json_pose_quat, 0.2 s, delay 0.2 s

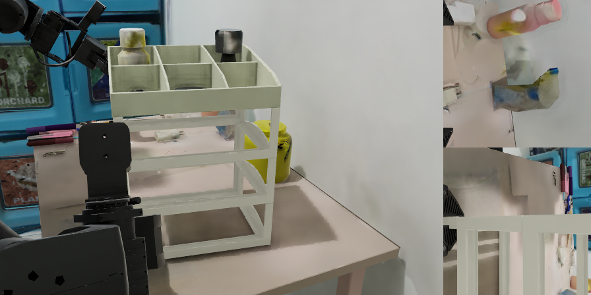R 242 -268 40, 12 86 -50, 99 -14 1, 8. L 380 244 136, 81 -9 -57, -14 -99 -3, 108. Camera 177 -774 374, 36 86 -37, 93 -37 2
{"right": {"position": [0.242, -0.268, 0.040], "rotation": [0.327, -0.651, -0.571, -0.379], "gripper": 0.008}, "left": {"position": [0.380, 0.244, 0.136], "rotation": [0.018, 0.884, -0.068, 0.462], "gripper": 0.108}}

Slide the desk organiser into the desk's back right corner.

{"right": {"position": [0.240, -0.261, 0.040], "rotation": [0.312, -0.676, -0.541, -0.391], "gripper": 0.000}}
